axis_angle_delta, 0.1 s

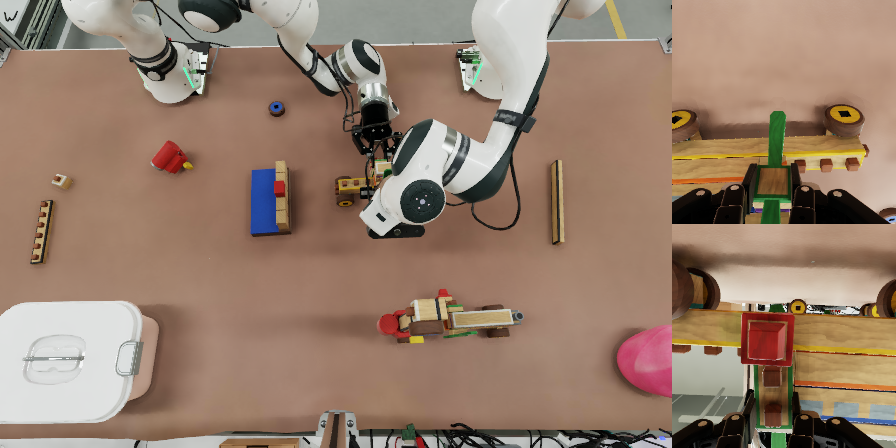R 354 127 122, 100 5 -1, -5 100 -6, 32. L 439 131 131, -48 -6 -87, 5 -100 5, 31. Camera 830 28 933, -35 -2 -94, 0 100 -2

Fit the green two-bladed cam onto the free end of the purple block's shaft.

right position: 0.0 0.0 0.0; gripper: 0.0
left position: -0.5 0.1 -0.7; rotation: 0.17 0.80 0.57 0.8; gripper: 0.0
